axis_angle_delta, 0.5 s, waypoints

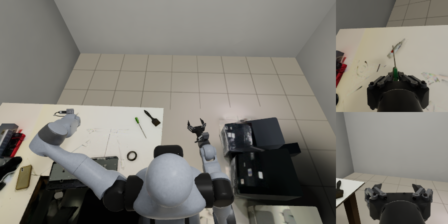R 541 -205 123, 96 14 -23, 14 -99 0, 90. L 527 691 122, 38 45 -81, 25 -89 -38, 15. Camera -142 3 1266, 55 -1 -83, -4 -100 -1

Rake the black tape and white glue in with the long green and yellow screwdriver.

left position: -3.8 -4.7 0.2; rotation: -0.90 -0.41 -0.11 4.2; gripper: 0.0
